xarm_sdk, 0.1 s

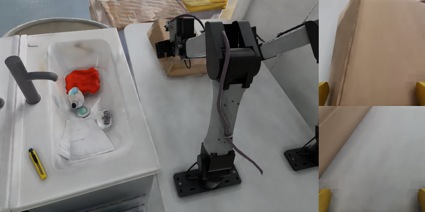R 541 -43 12, 73 32 -60, 41 -91 2, 94. L 535 171 77, 81 -3 -59, 6 -99 13, 94. Camera -169 448 670, 56 -21 -80, -23 -97 9
right.set_servo_cartesian([540.8, -43.1, 12.4, 178.1, -53.2, 25.9])
right.set_gripper_position(847)
left.set_servo_cartesian([534.9, 170.8, 77.1, 167.2, -52.8, 13.6])
left.set_gripper_position(850)

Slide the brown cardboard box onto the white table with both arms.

right.set_servo_cartesian([525.6, -55.0, 41.9, 177.9, -56.4, 27.0])
right.set_gripper_position(850)
left.set_servo_cartesian([516.0, 146.2, 78.1, 164.4, -52.0, 14.3])
